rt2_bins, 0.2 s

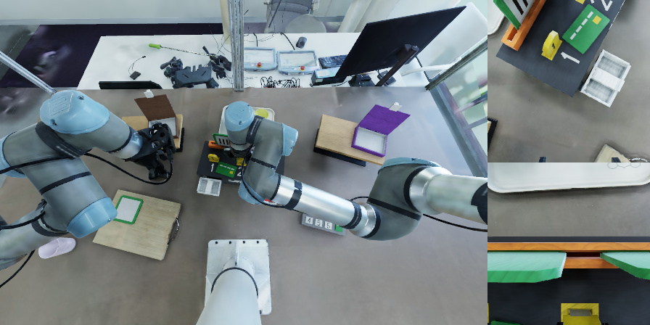R 449 -23 154, 0 0 -100, -17 -99 0, 39. L 382 234 271, 3 -8 -100, -94 -33 0, 61. Camera 192 -36 802, 35 0 -94, -1 -100 -1

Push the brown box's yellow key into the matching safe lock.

0 128 129 125 128 128 128 254 128 128 128 128 128 128 75
